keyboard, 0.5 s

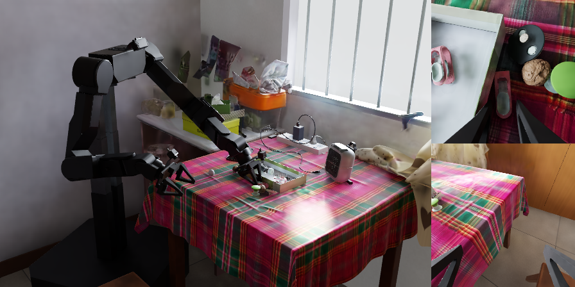R -103 693 1457, 86 39 -33, -37 3 -93, 99. L 165 772 1669, 50 82 -28, -60 9 -80, 29. Camera 792, 0 34 94, 100 0 0

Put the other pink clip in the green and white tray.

L> r3 s1 l1 x29
